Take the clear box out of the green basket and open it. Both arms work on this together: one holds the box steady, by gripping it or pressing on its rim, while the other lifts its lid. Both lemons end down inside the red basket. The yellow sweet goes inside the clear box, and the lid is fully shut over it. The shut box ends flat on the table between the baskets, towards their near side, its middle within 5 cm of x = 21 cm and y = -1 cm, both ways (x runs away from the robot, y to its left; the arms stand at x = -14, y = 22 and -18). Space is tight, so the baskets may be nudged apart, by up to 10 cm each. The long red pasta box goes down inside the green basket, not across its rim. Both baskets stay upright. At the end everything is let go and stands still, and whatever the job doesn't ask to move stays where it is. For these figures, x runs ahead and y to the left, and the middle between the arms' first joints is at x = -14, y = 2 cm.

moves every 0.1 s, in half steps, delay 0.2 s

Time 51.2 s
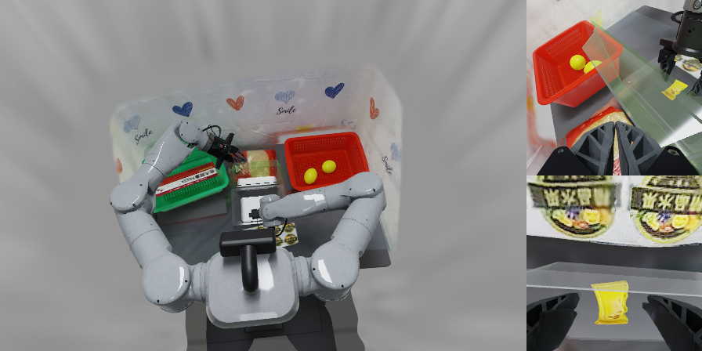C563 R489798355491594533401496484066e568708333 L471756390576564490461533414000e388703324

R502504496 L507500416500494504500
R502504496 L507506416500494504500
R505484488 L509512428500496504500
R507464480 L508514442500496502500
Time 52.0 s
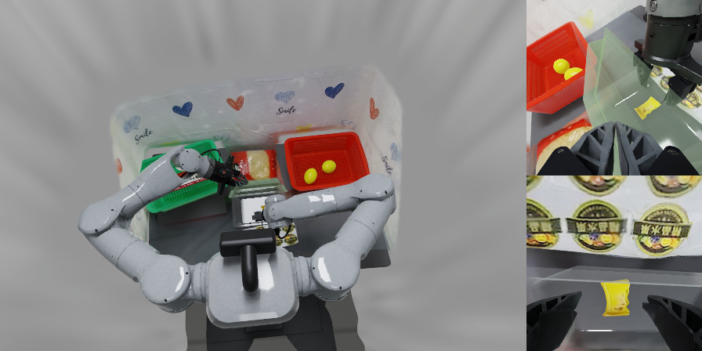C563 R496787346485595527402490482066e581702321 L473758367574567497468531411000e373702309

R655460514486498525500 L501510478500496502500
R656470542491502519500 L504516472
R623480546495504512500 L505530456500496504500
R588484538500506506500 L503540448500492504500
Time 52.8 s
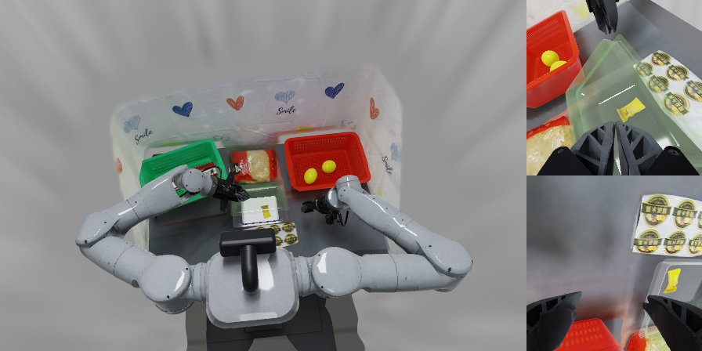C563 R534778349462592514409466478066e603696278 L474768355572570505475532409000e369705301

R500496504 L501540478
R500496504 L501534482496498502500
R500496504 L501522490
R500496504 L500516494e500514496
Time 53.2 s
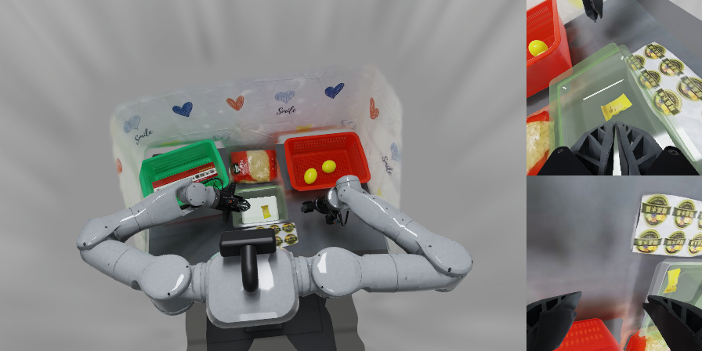C563 R534778349462592514409466478066e603696278 L474776350571570506478531407000e368708299

L500508498e500512494
L500504498
L498504498
L498504498
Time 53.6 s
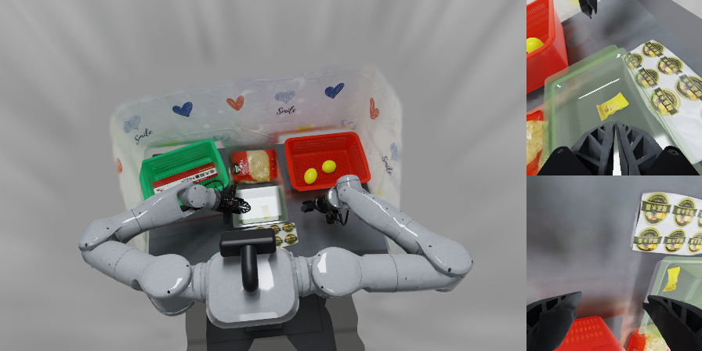C563 R534777350462591514409466478066e603696278 L474778349571570506478530407000e368709298

L498504498
L498504498
L498504498
L500504498
L500504498
L494492498
L490480499
L466462504502498500540
L447446509502498500540
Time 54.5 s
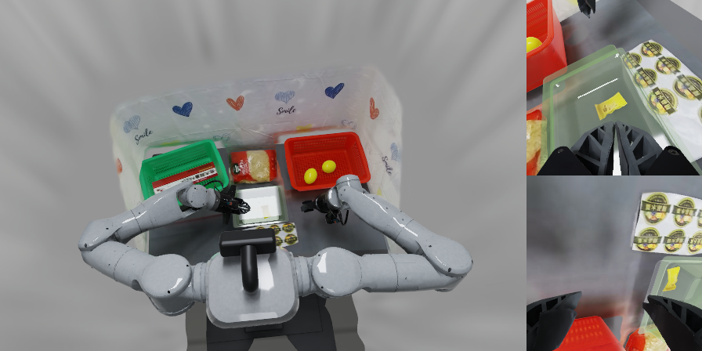C563 R534777350462591514409466478066e603696278 L472776349570571505478529407005e366707295

L421446513502500500540
L405448518504500498540
L396456521504498500534
L403458520502498500518
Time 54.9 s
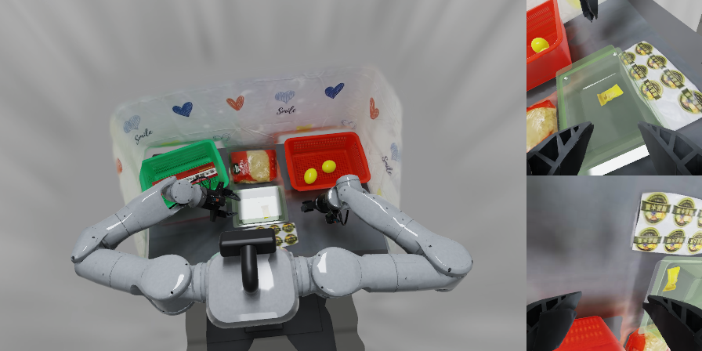C563 R534777350462591514409466478066e603696278 L458768349570571505477529407060e363703288

L429468517502498498505
L453478515
L480488507
L494492506
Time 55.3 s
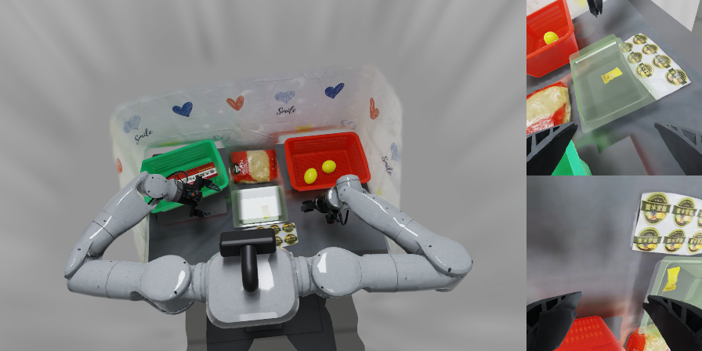C563 R534777350462591514409466478066e603696278 L442762352570571505477529407078e361699279

L502494502
L502494502
L502494504
L502494504
L502494502
L504494502
L504494502
L502494502
L502494502
L504494502
L504494502
L502494502
L502494502
L502494504
L504494504
L502494502
L502494502
L504494502
L504494502
L504494502
L502494502
L502494502
L502496502
L502496502
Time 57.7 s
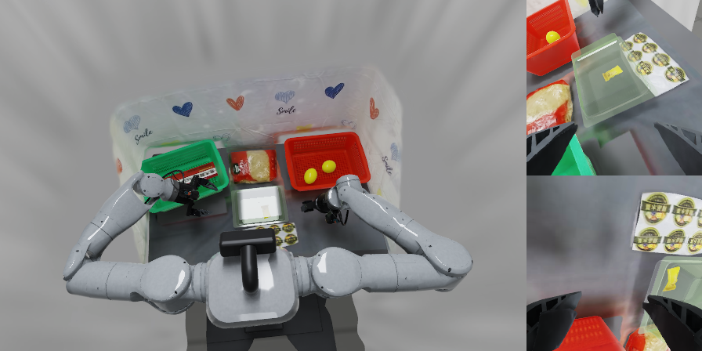C563 R534777350462591514409466478066e603696278 L441761352570571506478530407078e360699278

L502496502
L502496502
L502496502
hold
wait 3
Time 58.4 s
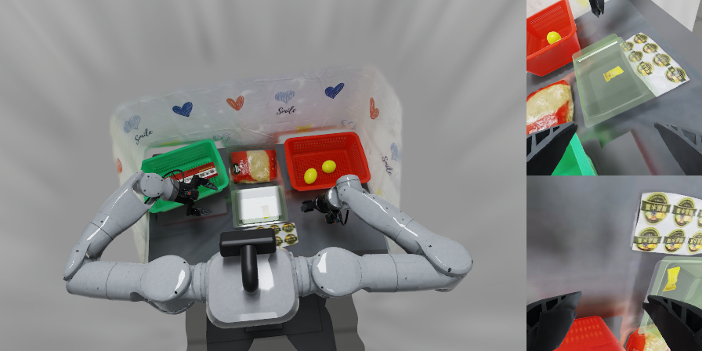C563 R534777350462591514409466478066e603696278 L441761352570571506478530407078e360699278

hold
hold
hold
hold
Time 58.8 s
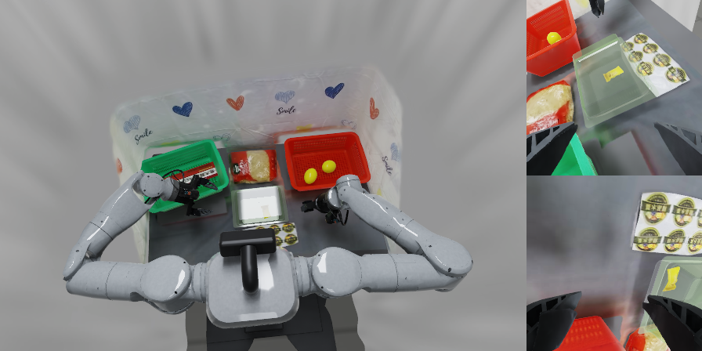C563 R534777350462591514409466478066e603696278 L441761352571571506478530407078e360699278

done
